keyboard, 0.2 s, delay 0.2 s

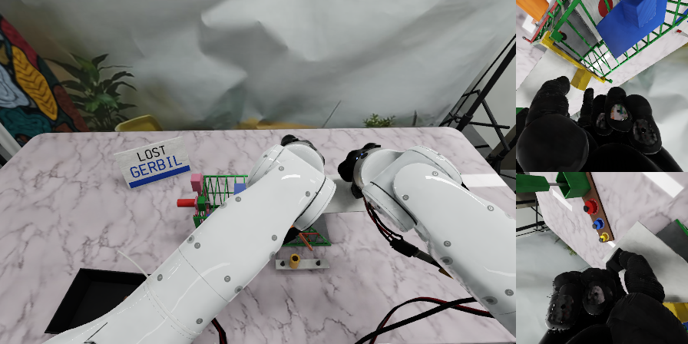R 227 452 385, 9 99 7, -6 7 -100, 16, tips 3 -134 194, -3 -167 192, 4 -124 128, 12 -119 122, 28 -129 114. L 107 437 378, 23 97 1, -1 0 100, 33, tips -29 134 186, -29 176 185, -11 135 117, 3 131 110, 8 131 91. Camera 615, 1 73 69, 100 -1 0

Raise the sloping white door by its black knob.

R> x16 L> a8 r7 s11 i7 e9 j1 z3
